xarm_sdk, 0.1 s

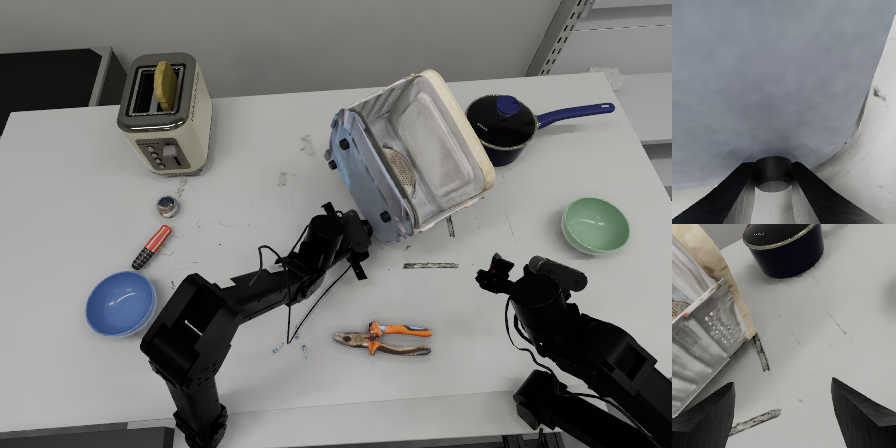R 219 -264 166, 85 -11 -52, -31 -90 -31, 59. L 370 -27 53, 59 -67 -45, -79 -36 -50, 21. Camera -41 53 857, 47 -2 -88, -7 -100 -2
right.set_servo_cartesian([219.4, -263.5, 166.1, -148.6, -52.8, -45.0])
right.set_gripper_position(572)
left.set_servo_cartesian([370.3, -26.5, 52.9, -132.4, -47.8, -104.4])
left.set_gripper_position(208)

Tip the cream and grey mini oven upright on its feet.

right.set_servo_cartesian([219.4, -263.7, 166.1, -148.7, -52.8, -45.0])
right.set_gripper_position(563)
left.set_servo_cartesian([366.6, -20.4, 53.4, -131.5, -47.6, -104.0])
left.set_gripper_position(0)
